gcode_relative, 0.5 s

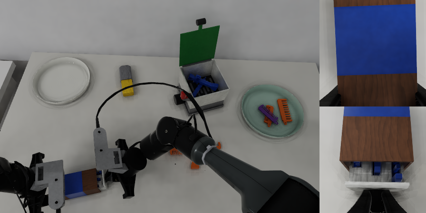R 254 171 25, -18 59 -79, 96 29 -1, 13. L 214 303 32, 9 -28 -95, -96 -28 -1, 52. Camera 89 31 688, 50 4 -86, 7 -100 0

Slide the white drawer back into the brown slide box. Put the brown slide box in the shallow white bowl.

T1 G91 G1 X-1.8 Y1.2 Z-1.2 A-0.3 B0.0 C-0.2 S37.2
T2 G91 G1 X-0.1 Y-1.5 Z-0.1 A0.0 B0.0 C-0.4 S11.7
